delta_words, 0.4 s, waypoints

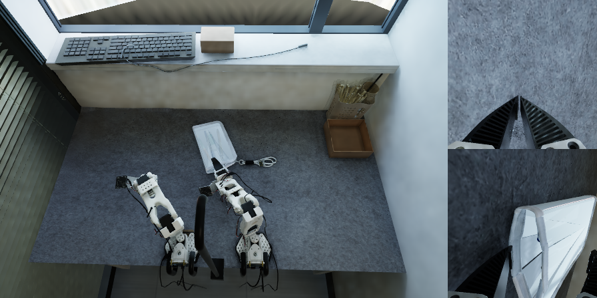R -41 888 399, -34 61 71, -27 -79 55, 55. L -255 849 324, -11 97 21, 0 -21 98, 0. Camera 927, -2 88 48, 100 2 0

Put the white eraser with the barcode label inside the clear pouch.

R right 33 up 24 near 46 tipnear 23 cw 3 tipright 10 close 15 L left 2 up 7 away 3
